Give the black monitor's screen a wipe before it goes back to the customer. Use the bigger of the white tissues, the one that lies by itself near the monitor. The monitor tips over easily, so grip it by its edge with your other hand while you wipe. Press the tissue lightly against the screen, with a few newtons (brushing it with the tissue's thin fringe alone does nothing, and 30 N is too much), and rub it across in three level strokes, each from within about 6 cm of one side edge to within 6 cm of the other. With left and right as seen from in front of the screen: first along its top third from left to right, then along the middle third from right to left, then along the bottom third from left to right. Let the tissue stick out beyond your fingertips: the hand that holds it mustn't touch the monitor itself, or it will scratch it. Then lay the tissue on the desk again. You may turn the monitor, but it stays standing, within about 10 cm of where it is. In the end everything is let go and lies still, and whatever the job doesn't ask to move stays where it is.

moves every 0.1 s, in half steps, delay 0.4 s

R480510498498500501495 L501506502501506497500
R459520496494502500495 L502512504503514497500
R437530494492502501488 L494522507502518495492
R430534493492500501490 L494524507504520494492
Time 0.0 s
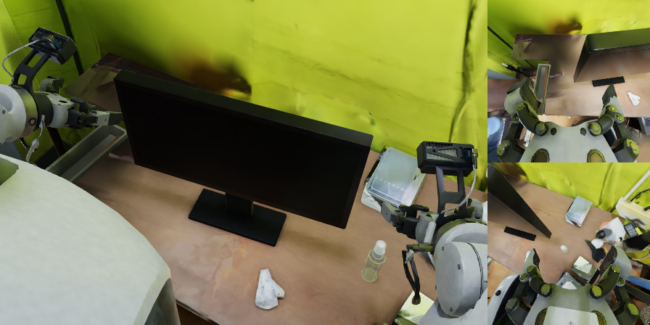C549 R569653360506559581600501492121e522645248 L433645410542557571587497451121e381642298

R434532493493500503494 L492524508504518494495
R435532495493500503489 L494526507502518495493
R430534495490502502490 L493526509504520494494
R428534494490502502493 L494524511504520494500
R426532494493500503489 L494524511504520494493
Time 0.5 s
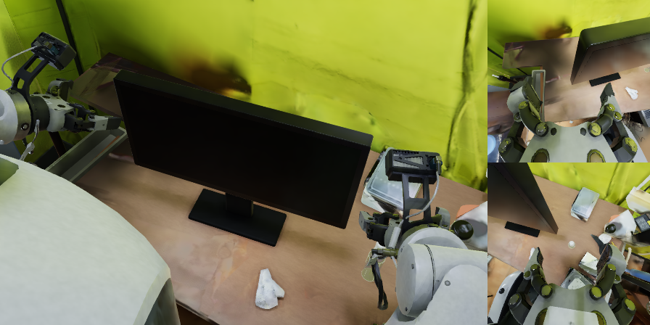C549 R557659358508564577599501490108e515645245 L435649411557551564577494437114e376641299

R428534494493500503490 L496522510504522494494
R430534493491500504494 L493522509504520494500
R428532494491500504489 L494522511504520494493
R428532494490502502490 L496524510504522494494
R428532494492502501493 L498522510504520494500e459478541
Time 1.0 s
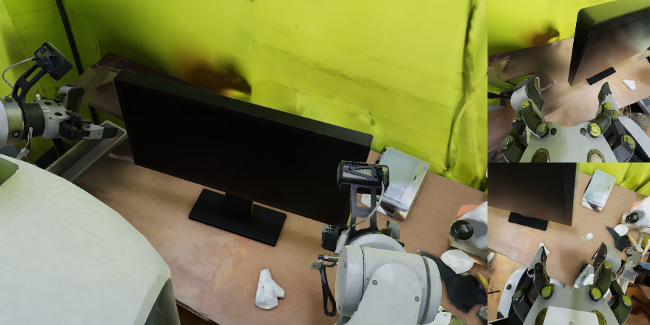C549 R539668356509570570599500487090e505645242 L435655412573544552561492421103e370639304

R430540493493500503488e477494486 L499522509503520492493e452474546
R434548493491500504489e480494489 L498528505504524494494
R440550491488502503493 L499526507504522494500
R448554494493502503500 L500526511504524494493e474468561
R455564495 L500526511506528493493e444438589
